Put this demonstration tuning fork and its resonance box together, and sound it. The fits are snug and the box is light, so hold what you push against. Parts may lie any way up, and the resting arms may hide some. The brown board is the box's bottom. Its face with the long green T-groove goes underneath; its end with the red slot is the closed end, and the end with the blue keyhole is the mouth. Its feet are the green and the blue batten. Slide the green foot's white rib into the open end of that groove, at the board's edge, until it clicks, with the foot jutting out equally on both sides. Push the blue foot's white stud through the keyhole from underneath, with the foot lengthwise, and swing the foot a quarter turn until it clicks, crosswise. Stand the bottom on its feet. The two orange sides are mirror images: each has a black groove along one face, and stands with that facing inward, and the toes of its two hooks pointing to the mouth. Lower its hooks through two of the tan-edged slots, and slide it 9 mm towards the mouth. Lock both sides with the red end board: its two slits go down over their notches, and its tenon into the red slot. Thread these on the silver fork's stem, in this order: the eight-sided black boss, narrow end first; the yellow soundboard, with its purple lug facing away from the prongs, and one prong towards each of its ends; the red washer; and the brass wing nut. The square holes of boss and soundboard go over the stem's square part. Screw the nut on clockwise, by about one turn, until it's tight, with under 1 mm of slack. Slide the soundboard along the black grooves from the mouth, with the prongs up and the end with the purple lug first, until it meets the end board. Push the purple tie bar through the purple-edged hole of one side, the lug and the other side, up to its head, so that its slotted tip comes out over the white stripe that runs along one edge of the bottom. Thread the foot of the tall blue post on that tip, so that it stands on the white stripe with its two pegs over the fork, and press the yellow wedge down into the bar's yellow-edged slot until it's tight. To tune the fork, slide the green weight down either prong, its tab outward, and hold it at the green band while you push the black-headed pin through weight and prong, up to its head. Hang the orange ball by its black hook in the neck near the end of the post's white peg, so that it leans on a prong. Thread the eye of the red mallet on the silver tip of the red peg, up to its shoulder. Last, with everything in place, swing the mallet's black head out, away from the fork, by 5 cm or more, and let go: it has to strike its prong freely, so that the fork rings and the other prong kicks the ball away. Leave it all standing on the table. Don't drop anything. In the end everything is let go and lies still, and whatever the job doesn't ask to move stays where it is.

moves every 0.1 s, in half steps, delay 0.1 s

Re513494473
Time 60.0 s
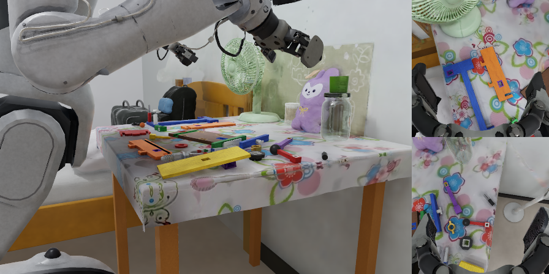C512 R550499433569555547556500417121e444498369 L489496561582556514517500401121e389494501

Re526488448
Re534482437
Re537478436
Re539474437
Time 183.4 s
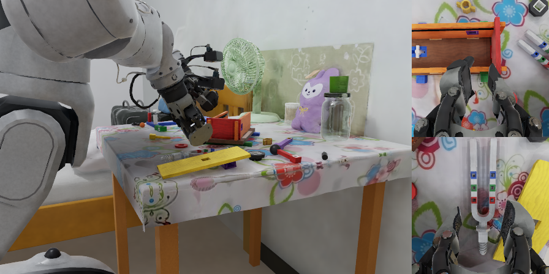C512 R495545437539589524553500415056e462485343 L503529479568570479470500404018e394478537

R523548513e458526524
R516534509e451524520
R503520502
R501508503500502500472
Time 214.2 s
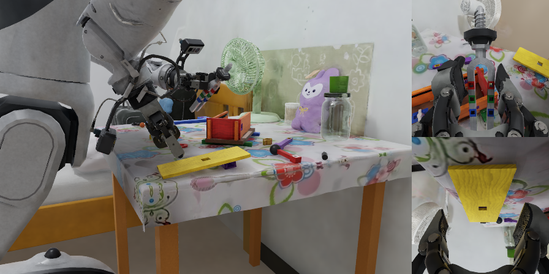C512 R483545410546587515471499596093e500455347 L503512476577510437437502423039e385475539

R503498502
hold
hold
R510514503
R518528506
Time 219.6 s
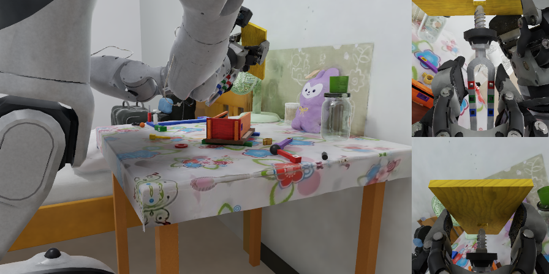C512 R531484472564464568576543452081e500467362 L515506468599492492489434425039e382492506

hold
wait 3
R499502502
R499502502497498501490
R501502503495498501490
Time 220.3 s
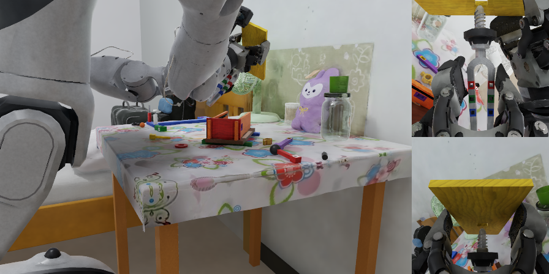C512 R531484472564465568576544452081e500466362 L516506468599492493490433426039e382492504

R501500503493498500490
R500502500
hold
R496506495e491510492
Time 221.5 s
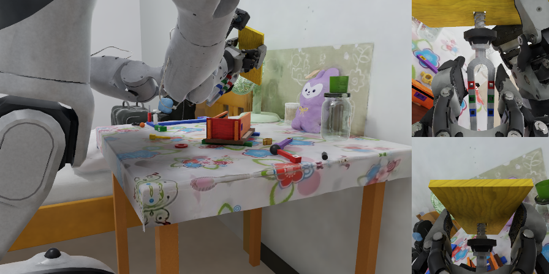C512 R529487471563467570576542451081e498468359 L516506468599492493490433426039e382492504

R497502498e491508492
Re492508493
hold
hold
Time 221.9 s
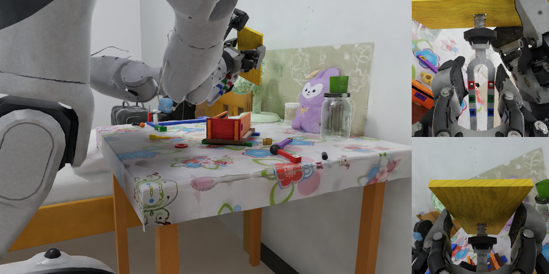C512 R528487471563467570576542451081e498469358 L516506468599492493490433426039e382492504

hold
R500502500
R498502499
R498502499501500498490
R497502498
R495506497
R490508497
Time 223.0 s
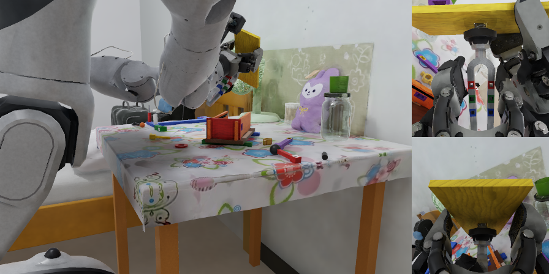C512 R526489469563467570577542451081e497469358 L516506468599492493490433426039e382492504

R494508494
R496506495
R498504496
R497504498
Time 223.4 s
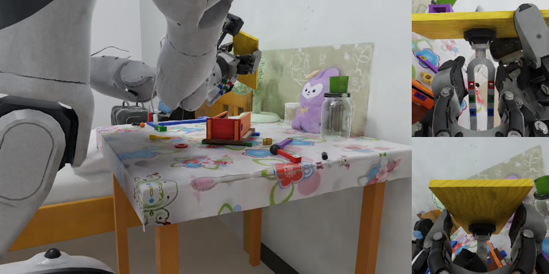C512 R525490468563467570577542451081e495471357 L516506468599492493490433426039e382492504

R497502498
hold
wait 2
R500502500500500500514
R500500500500500500511
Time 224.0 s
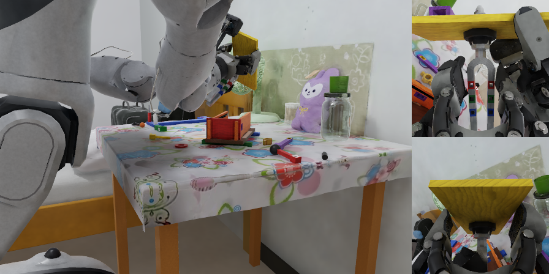C512 R525490468563467570577542451081e495471357 L516506468599492493490433426039e382492504

R498500499500500500509
hold
R487502479
R474500457498498499500
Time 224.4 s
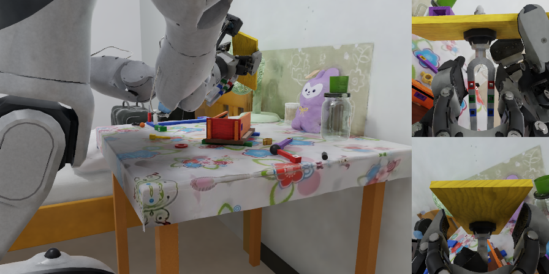C512 R524490467563466570577542451090e494471355 L516506468599492493490433426039e382492504

R473512450493488505500 L500498504501502498490
R480520451489478512500e490458429 L499494509
R483532449478462515460e492428414 L503476532499506490490
R484542444469448514460 L505456551497512485490
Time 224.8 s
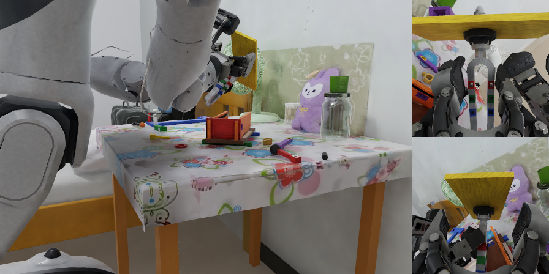C512 R518493459554474580581544460085e493464345 L515505469599491491487433427039e381492506

R485554443457440507472 L508438586500512488490
R482560443449434500491 L508422602501512491490
R474566457442438492500 L509410612504502498490
R471568474441442482500 L509414612506494506490
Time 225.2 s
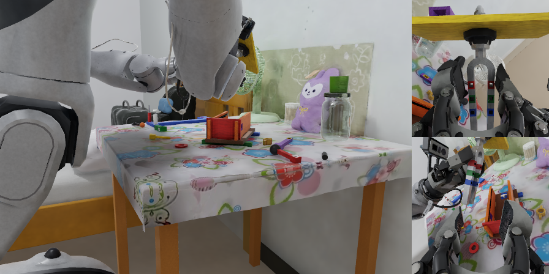C512 R510503451516501599589543486051e491448332 L516495483597484483477433430039e380488517

R455572502438446476500 L505422588503490506490e481482528
R449578521435452469500 L504436574502484508490e487490511
R430574545436460467500 L501462542499488506490
R425574558435466465500 L500476521502494501490
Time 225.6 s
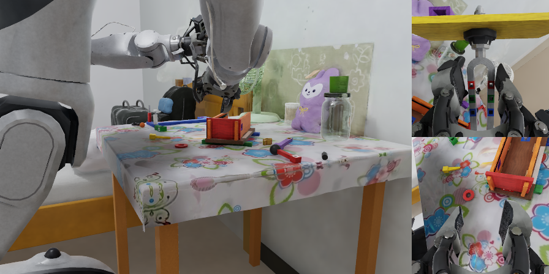C512 R501522449482549586596526505051e495443333 L518481502599492490487434426039e377484525

R419566564441474470500 L500494507
R423558566447480472500 L501496503
R433546556457486478500
R442536548466488483500e529518637
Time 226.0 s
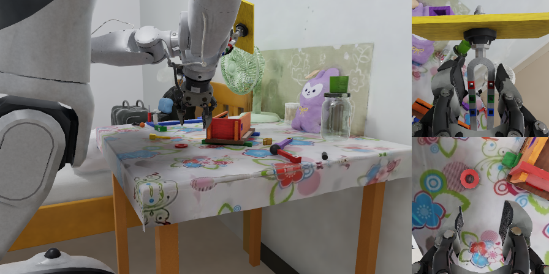C512 R487539459489587547599506513051e508449358 L518479505599492493489434426039e377484525

R466524531479494488500e514508596
R478512522488496493500
R493506508493498496500
R498502503
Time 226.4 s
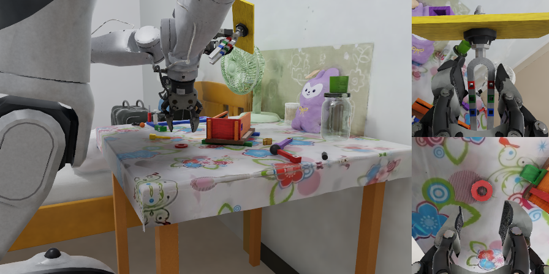C512 R481544465494594534599500516051e511452376 L518479505599492493489434426039e377484525

R501500498
R502500501
hold
R501516505500492500500
R501530510500482500500
R499546513498480499500
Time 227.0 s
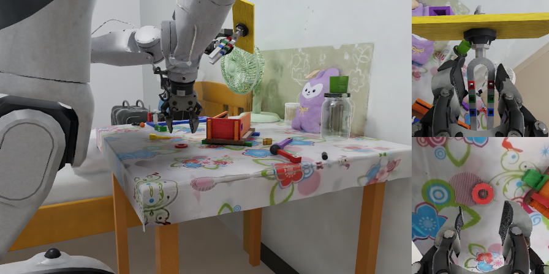C512 R481545466493594534598500521051e511452378 L518479505599492493489434426039e377484525

R497554517498480499500
R496538511499488502500
R499520506
R498508503500500500471
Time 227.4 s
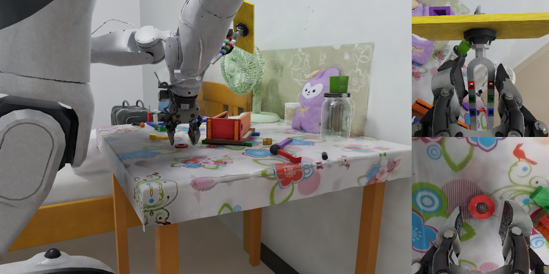C512 R481553468489594533595500531051e510455382 L518479505599492493489434426039e377484525

R496504502500500500471
R497502501500500500482
R499502502500500500490
R499502502500500500490
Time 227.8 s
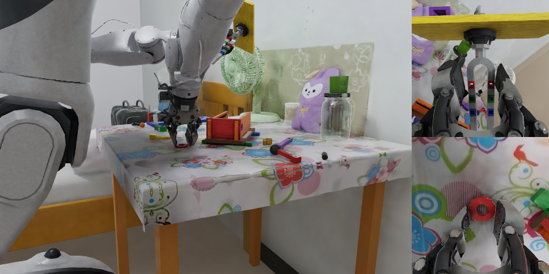C512 R480554468489594533595500531033e510455383 L518479505599492493489434426039e377484525

R500502500500500500490
R500488500
R498474499
R508450493502502501490
R517434487502504504490
R532424481506510510490 L491504511503500499490
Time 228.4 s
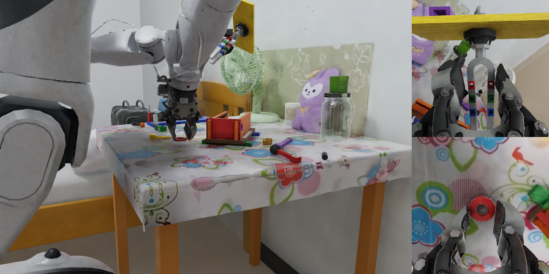C512 R480548467488594533595501531033e511452379 L518479505599492493489434426039e377483525

R542420480510514515490 L484508521505500499490
R553398505514520520490 L464526542516498496490
R554378531518522524490 L449540556525498493490
R566370538518524524490 L434580543545494489490
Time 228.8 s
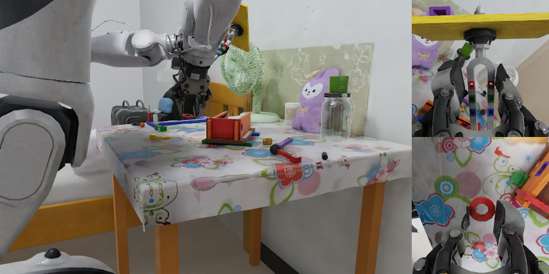C512 R486529466479589541597513521033e512444368 L513480510599488492486441420039e373481528

R575374530518524524490 L424602519566494482490
R589382522518526522490 L428628477575496483490
R594388513519528520490 L436632458578494481490e497526457
R568416530514522515490 L459616423567496481490e516542440
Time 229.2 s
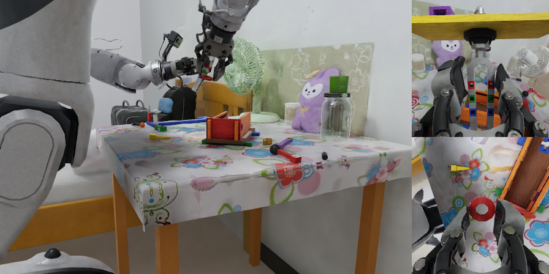C512 R500505472471577556595530508033e511438361 L499498512597478488485490402039e367479527

R542442547510518510490e509482521 L479604405557496485490
R507480548505508507490e511492532 L500566403539498488490
R494508538503504502490 L511542416523500492490
R488518521 L513518445512500495490
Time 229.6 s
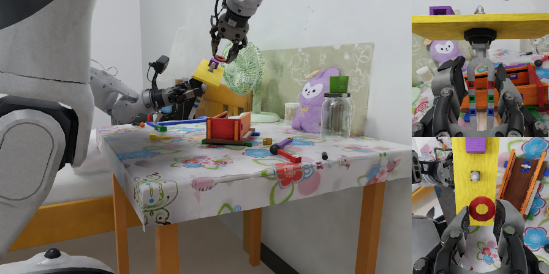C512 R507495480473571565593536500033e512436362 L496515494594473481489529405039e371486517

R488516509 L507512467
R495508504 L503506488
R498504503 L499506495
R500502500 L498504499
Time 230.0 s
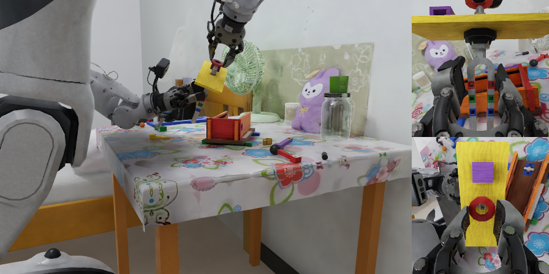C512 R506498482473571565593536499033e513437364 L497517488594472480489532406039e374488514

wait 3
R500502500
R500504500497500501490
R501504498
R498504499498500503490
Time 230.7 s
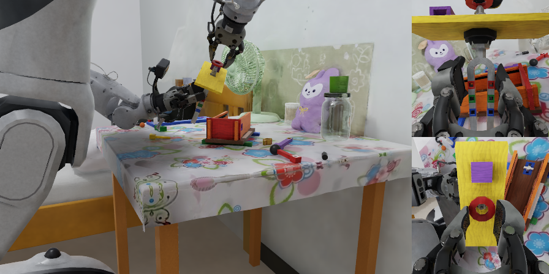C512 R506498482473571564593536499033e513437364 L497517488594473480489532406039e374488514

R497506501
R495510504
R493512505
R494512506
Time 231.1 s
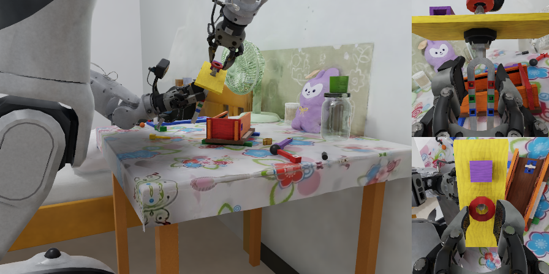C512 R505500482472571564593538499033e513438364 L497517488594473480489532406039e374488514

R495510504
R495508504
R498508503
R498508503
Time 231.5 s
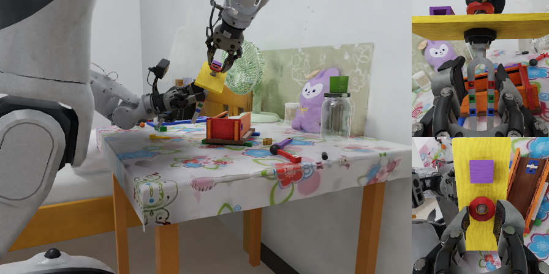C512 R504501482472571564593538499033e513438365 L497517488594473480489532406039e374488514

R498506503
R496504502
hold
hold
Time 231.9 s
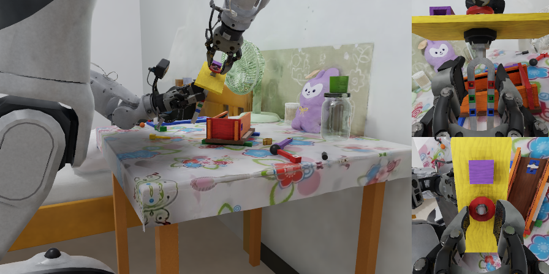C512 R504502483472571564593538499033e513439366 L497518488594473480489532406039e374488514

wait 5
R499504502
R499506502
R498510503
R497512505
R495510504
R496508502498502499490
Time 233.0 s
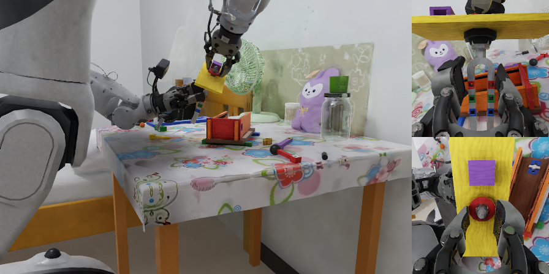C512 R503504484472571564593538499033e513440367 L497518488594473480489532406039e374488514

R499506502
hold
hold
hold
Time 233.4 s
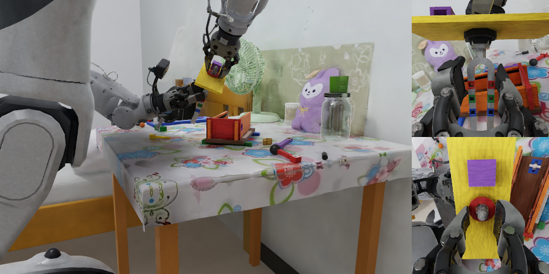C512 R503505484472572564593537498033e513440367 L497518488594473480489532406039e374488514

hold
R500500500500500500514
R500500500500500500511
R500498500500500500507
R501498498
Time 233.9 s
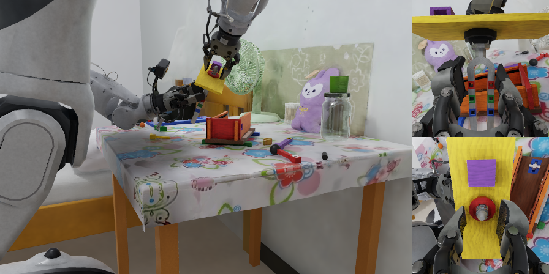C512 R503505484472572564593537498043e513440367 L497518488594473480489532406039e374488514

R509484484
R516472472499500497500
R540488475494502483500
R555510481490502469500
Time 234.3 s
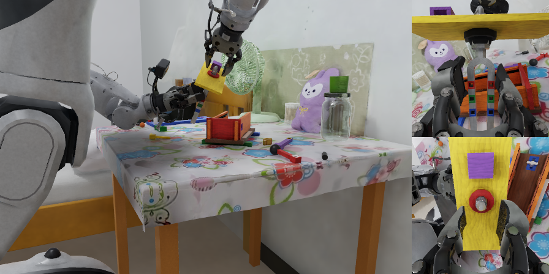C512 R505503481474574563594535497043e513438365 L497518488594473480489532406039e374488514

R572544484481514461500
R587568486475526460500
R582590485468536475500 L491500495
R582604485465544489500 L482500492
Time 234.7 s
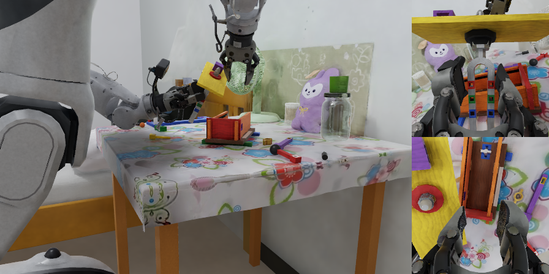C512 R522513477504585552598508480043e513437369 L497517488594472480489532406039e373488514

R570612487461544503500 L454502480
R561610491460544514500 L432502470
R545584498469534514500 L430506464
R531560499477524512500 L441504470
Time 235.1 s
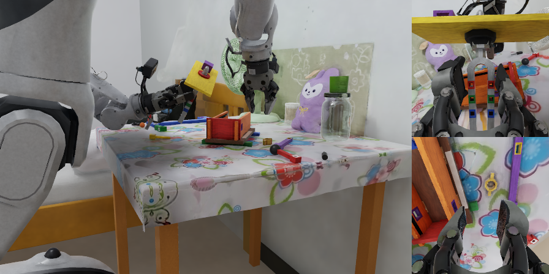C512 R536533474514595527588501452043e514442385 L489517485594472480490532406039e368486513

R514534499488514509500 L467502485
R506518501494508503500 L485502494
R502508501 L497502501
hold
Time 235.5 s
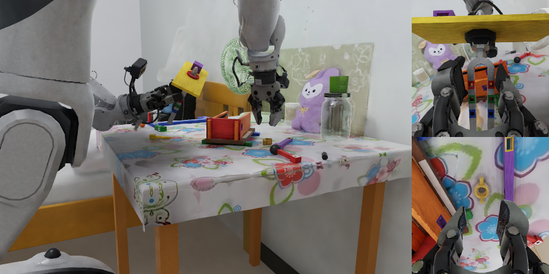C512 R541541473511598514581499441043e511446396 L482517481594472480489532406039e363485513

hold
hold
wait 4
R501516503
R502530504
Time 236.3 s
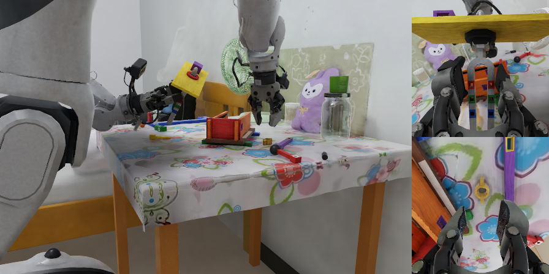C512 R541542473511598514581499441043e511447397 L482518481594473480489532406039e363485513

R503546506
R507554508
R503540506
R501522503
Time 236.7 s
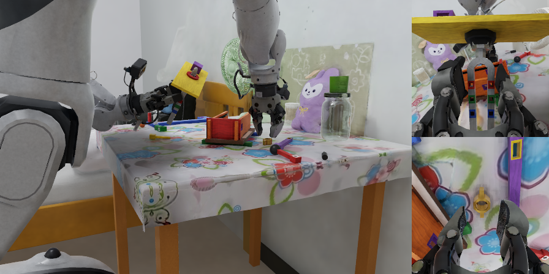C512 R542550475511598514581500441043e508451400 L482518481594473480489532406039e363485513

R502508504500500500469
R503504502500500500469
R502500501500500500480
R500500500500500500490
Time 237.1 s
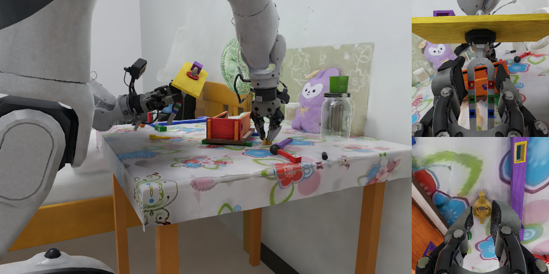C512 R542553475510599514581500441023e507453402 L482518481594473480489532406038e363485513

R500500500500500500490
R500500500500500500490
R500486500
R500472500
R507450504504498493490
R510436506506496485490
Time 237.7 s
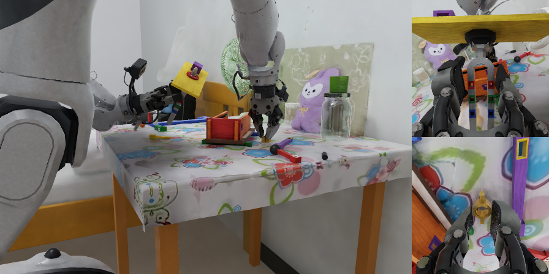C512 R541550475510599514581500441023e508451401 L482518481594473480489532406038e363485513

R514436512512490468490
R515444518518486453490
R508442523523478440490
R508434526528472428490
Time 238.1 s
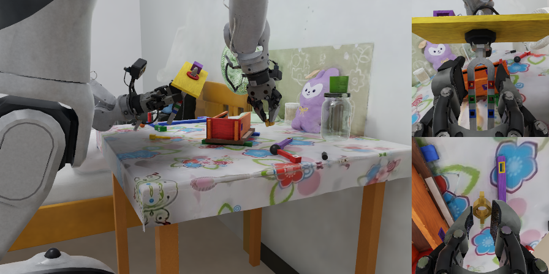C512 R544537479536590525583482446023e512446393 L482518481594473480489532406038e363485513

R504430525529466426490
R501434522527464425490
R501438519526462427490
R494444518523458428490
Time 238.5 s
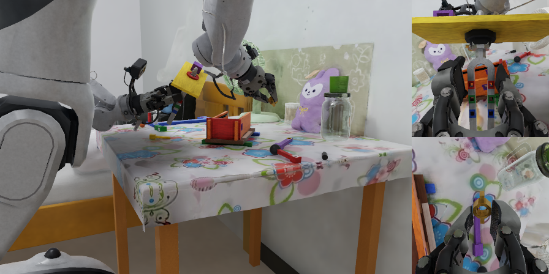C512 R546521486567551554574447458023e513446386 L482518481594473480489532406038e363485513

R496450511520456429490
R498454508518454429490e489536471
R498456503515452430490e488542465
R498462496514454432490
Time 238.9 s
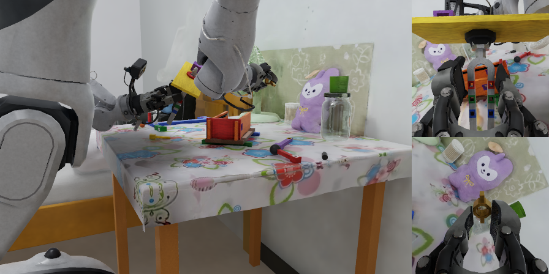C512 R543508490557504582550419470023e511450383 L482518481594473480489532406038e363485513

R497462494511452430490
R491464495506448430490
R491466492501448431490
R486466492497448429490e494512506
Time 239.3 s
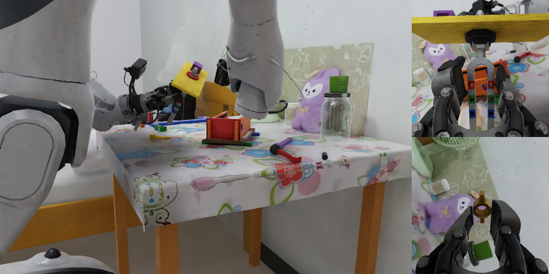C512 R539501490522480596520405475023e510455380 L482518481594473480489532406038e363485513

R482468492493448429490e498502511
R486470485491450432490
R479472484484448431490
R476468486481450429490
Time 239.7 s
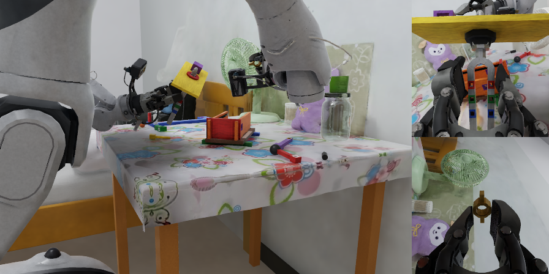C512 R533497487472487595480404481023e510455383 L482518481594473480489532406038e363485513

R473470482477452429490 L507498504501504503490
R471470479473454431490 L514496508501510505490
R468472475467456430490 L534486517500520512490
R463474472462458430490e510392478 L549484526502528517490
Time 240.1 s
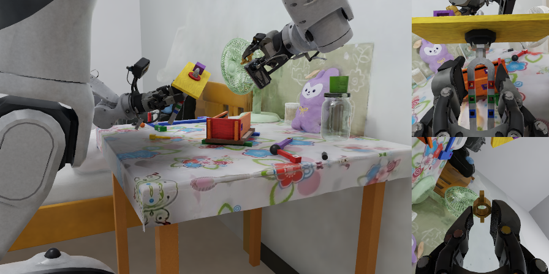C512 R524495482441533574437424483023e514438384 L484518481594477474482531407038e365483517

R465474473463466437490e502404476 L566474538502536520490
R466472476468472444490 L576472544502540524490
R470484485476480458490 L576468544504536521490
R473496494482486471490 L569472540503532518490
